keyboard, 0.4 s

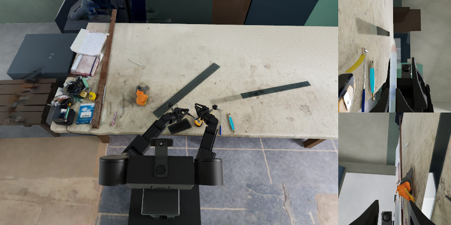R 191 1142 708, -59 5 81, 10 99 1, 31. L 128 1151 677, 89 5 46, 8 -100 -3, 6. Camera 1278, 0 87 50, 100 0 0

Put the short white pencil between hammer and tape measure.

R> z2 L> a1 r1 w1 x5
